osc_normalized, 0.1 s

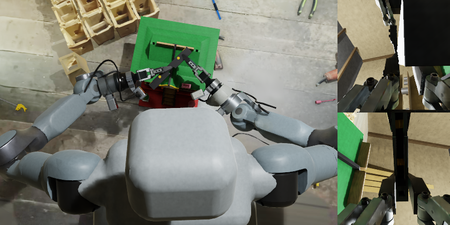R 406 -49 356, 72 68 15, -26 6 96, 16. L 372 6 344, 22 -97 11, 27 -5 -96, 16. Camera 13 18 1544, 17 -1 -99, -3 -100 0

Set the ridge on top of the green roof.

[0.000, 0.000, 0.000, 0.000, 0.000, 0.000, 0.48, -0.004, -0.002, -0.002, 0.000, 0.000, 0.000, 1.00]
